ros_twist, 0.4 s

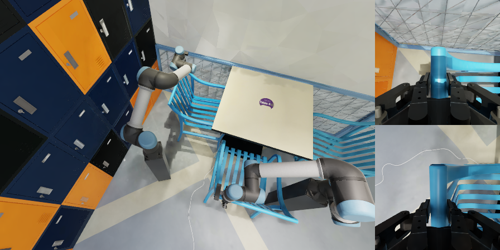R -214 29 61, -1 0 -100, 100 -4 -1, 25. L 889 599 62, 36 0 -93, -1 -100 0, 26. Camera -404 227 1270, 48 12 -87, 25 -97 0

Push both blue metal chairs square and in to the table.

right_twist: {linear: {x: 0.032, y: 0.026, z: 0.001}, angular: {x: 0.00, y: -0.02, z: -0.05}}
right_gripper: {position: 0.000}
left_twist: {linear: {x: 0.046, y: -0.031, z: -0.005}, angular: {x: 0.00, y: -0.01, z: -0.08}}
left_gripper: {position: 0.000}
